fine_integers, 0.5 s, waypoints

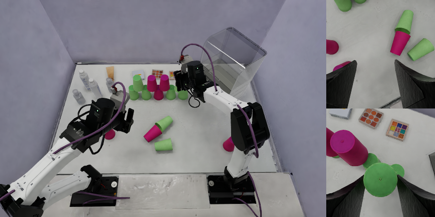R 471 -97 171, 78 35 -52, 41 -91 0, 49. L 228 155 231, 72 -38 -58, -46 -89 1, 64. Camera -168 1 946, 53 -1 -85, -1 -100 0
47142,-9676,17081,-25180,-5340,-14192,4949,22826,15506,23096,25340,-6090,13115,6411

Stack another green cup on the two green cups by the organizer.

48093,-9516,17344,-25008,-5339,-14417,732,21805,14964,21628,24948,-6871,12837,6434
